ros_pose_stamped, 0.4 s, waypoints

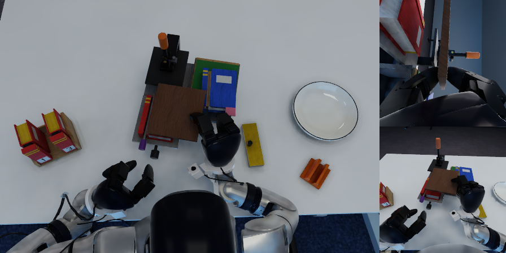R 282 -21 187, 86 51 -3, 0 7 100, 7, tips -11 78 126, -11 93 124, -49 43 59. L 181 112 115, 84 -48 -24, -33 -82 47, 37, tips 9 58 127, 10 104 134, 46 40 57. Camera 1 0 849, 36 -1 -93, -2 -100 0
right_pose: {position: {x: 0.2819, y: -0.0206, z: 0.1867}, orientation: {x: 0.335, y: 0.636, z: 0.593, w: 0.362}}
right_gripper: {position: 0.0065}
right_thumb: {thumb_x: -0.0113, thumb_y: 0.0783, thumb_z: 0.1257}
right_index: {index_x: -0.0111, index_y: 0.0930, index_z: 0.1239}
right_middle: {middle_x: -0.0491, middle_y: 0.0431, middle_z: 0.0594}
left_pose: {position: {x: 0.1811, y: 0.1118, z: 0.1152}, orientation: {x: 0.787, y: -0.006, z: 0.538, w: 0.302}}
left_gripper: {position: 0.0367}
left_thumb: {thumb_x: 0.0087, thumb_y: 0.0585, thumb_z: 0.1273}
left_index: {index_x: 0.0098, index_y: 0.1041, index_z: 0.1343}
left_middle: {middle_x: 0.0457, middle_y: 0.0400, middle_z: 0.0574}

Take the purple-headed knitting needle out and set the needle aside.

right_pose: {position: {x: 0.2570, y: -0.1714, z: 0.2606}, orientation: {x: 0.313, y: 0.701, z: 0.474, w: 0.431}}
right_gripper: {position: 0.0000}
left_pose: {position: {x: 0.1812, y: 0.1120, z: 0.1150}, orientation: {x: 0.787, y: -0.005, z: 0.538, w: 0.302}}
left_gripper: {position: 0.0418}
left_thumb: {thumb_x: 0.0085, thumb_y: 0.0593, thumb_z: 0.1272}
